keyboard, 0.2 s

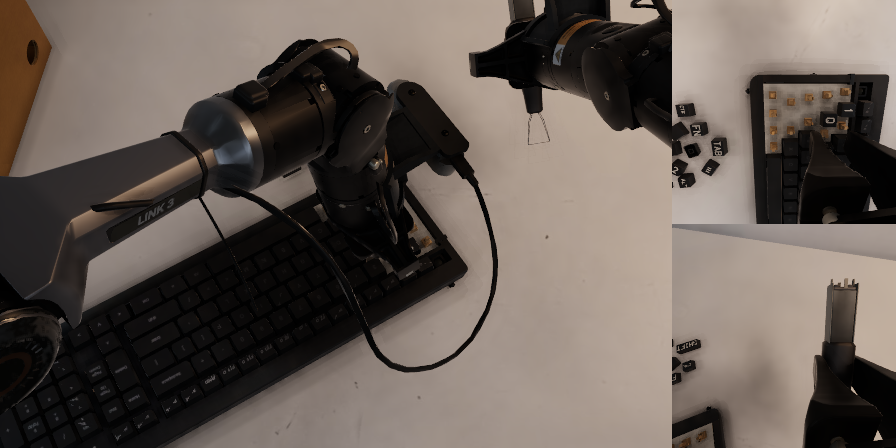R 167 572 475, -12 72 68, 99 -1 17, 24. L 23 625 312, 15 99 8, 50 -1 -87, 26. Camera 674, -1 89 45, 100 2 0

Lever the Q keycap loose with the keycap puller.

R> x24
